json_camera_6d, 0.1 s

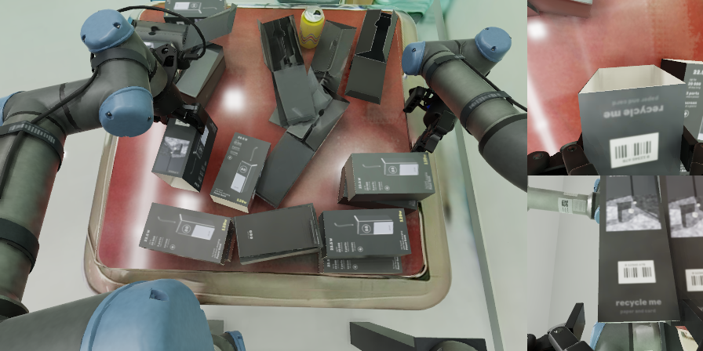R 373 -39 813, -55 79 -29, -1 34 94, 87. L -179 -112 801, 22 36 91, 95 13 -28, 68. Camera 867, 0 -32 -95
{"right": {"position": [0.373, -0.039, 0.813], "rotation": [-0.838, -0.516, 0.177, -0.009, 0.337, 0.941], "gripper": 0.087}, "left": {"position": [-0.179, -0.112, 0.801], "rotation": [0.216, -0.923, 0.318, 0.951, 0.126, -0.281], "gripper": 0.068}}

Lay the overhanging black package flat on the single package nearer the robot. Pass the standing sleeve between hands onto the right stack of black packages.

{"right": {"position": [0.373, -0.039, 0.812], "rotation": [-0.838, -0.516, 0.177, -0.009, 0.338, 0.941], "gripper": 0.087}, "left": {"position": [-0.159, -0.115, 0.741], "rotation": [0.108, -0.942, 0.318, 0.969, 0.028, -0.244], "gripper": 0.029}}
